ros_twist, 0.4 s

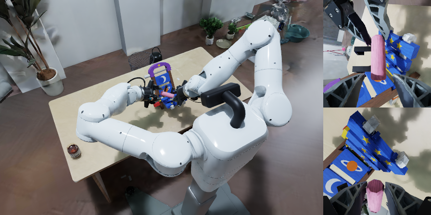R 433 -49 170, 58 21 -79, -69 64 -34, 25. L 474 9 177, 17 -81 -55, -42 45 -79, 40. Camera -277 364 1099, 56 -27 -78, -43 -90 0

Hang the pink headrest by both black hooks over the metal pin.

right_twist: {linear: {x: 0.000, y: 0.000, z: 0.000}, angular: {x: 0.00, y: 0.00, z: 0.00}}
right_gripper: {position: 0.000}
left_twist: {linear: {x: 0.002, y: -0.015, z: -0.011}, angular: {x: 0.00, y: 0.00, z: 0.00}}
left_gripper: {position: 0.040}
